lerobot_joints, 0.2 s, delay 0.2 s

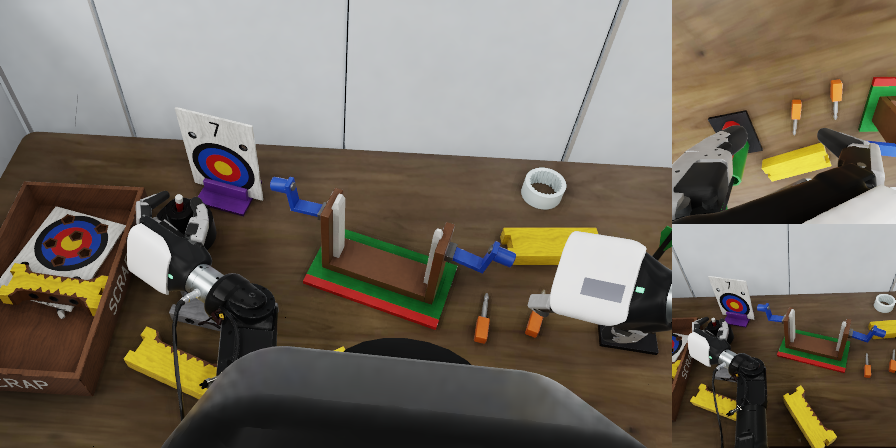R joints -94 -80 118 -30 -32 -4 -8, 357 -247 176, 22 -8 -97, 36 93 0, 61, tips -5 99 187, -5 179 181, -14 122 115, -33 124 111, -52 128 109. L joints -25 -15 26 35 29 10 53, 592 282 91, 100 -6 -6, 7 98 20, 33, tips 10 116 181, 8 168 177, 17 123 114, 36 124 110, 55 128 108. Camera -3 21 815, 61 2 -79, 4 -100 0
{"right_j1.pos": -94.2, "right_j2.pos": -80.3, "right_j3.pos": 117.9, "right_j4.pos": -29.9, "right_j5.pos": -31.9, "right_j6.pos": -4.4, "right_j7.pos": -7.9, "right_grip.pos": 58, "right_thumb_x.pos": -5.4, "right_thumb_y.pos": 99.1, "right_thumb_z.pos": 186.9, "right_index_x.pos": -4.6, "right_index_y.pos": 178.9, "right_index_z.pos": 181.3, "right_middle_x.pos": -14.1, "right_middle_y.pos": 122.1, "right_middle_z.pos": 114.7, "right_ring_x.pos": -33.3, "right_ring_y.pos": 124.1, "right_ring_z.pos": 111.3, "right_little_x.pos": -52.1, "right_little_y.pos": 127.7, "right_little_z.pos": 109.0, "left_j1.pos": -25.3, "left_j2.pos": -15.0, "left_j3.pos": 25.6, "left_j4.pos": 34.6, "left_j5.pos": 29.3, "left_j6.pos": 10.1, "left_j7.pos": 52.7, "left_grip.pos": 32, "left_thumb_x.pos": 9.6, "left_thumb_y.pos": 116.2, "left_thumb_z.pos": 181.0, "left_index_x.pos": 7.6, "left_index_y.pos": 167.9, "left_index_z.pos": 176.8, "left_middle_x.pos": 17.1, "left_middle_y.pos": 123.4, "left_middle_z.pos": 114.2, "left_ring_x.pos": 35.6, "left_ring_y.pos": 123.9, "left_ring_z.pos": 110.1, "left_little_x.pos": 54.9, "left_little_y.pos": 127.7, "left_little_z.pos": 107.8}

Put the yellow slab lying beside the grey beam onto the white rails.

{"right_j1.pos": -94.2, "right_j2.pos": -80.3, "right_j3.pos": 117.9, "right_j4.pos": -29.9, "right_j5.pos": -31.9, "right_j6.pos": -4.4, "right_j7.pos": -7.9, "right_grip.pos": 64, "right_thumb_x.pos": -5.4, "right_thumb_y.pos": 99.8, "right_thumb_z.pos": 186.8, "right_index_x.pos": -4.6, "right_index_y.pos": 178.6, "right_index_z.pos": 181.3, "right_middle_x.pos": -14.1, "right_middle_y.pos": 122.1, "right_middle_z.pos": 114.5, "right_ring_x.pos": -33.3, "right_ring_y.pos": 124.1, "right_ring_z.pos": 111.2, "right_little_x.pos": -52.1, "right_little_y.pos": 127.7, "right_little_z.pos": 109.0, "left_j1.pos": -23.1, "left_j2.pos": -16.0, "left_j3.pos": 24.5, "left_j4.pos": 28.8, "left_j5.pos": 30.2, "left_j6.pos": 13.3, "left_j7.pos": 50.3, "left_grip.pos": 38, "left_thumb_x.pos": 9.6, "left_thumb_y.pos": 116.2, "left_thumb_z.pos": 181.0, "left_index_x.pos": 7.6, "left_index_y.pos": 167.9, "left_index_z.pos": 176.8, "left_middle_x.pos": 17.1, "left_middle_y.pos": 123.5, "left_middle_z.pos": 114.2, "left_ring_x.pos": 35.6, "left_ring_y.pos": 123.9, "left_ring_z.pos": 110.1, "left_little_x.pos": 54.9, "left_little_y.pos": 127.7, "left_little_z.pos": 107.8}
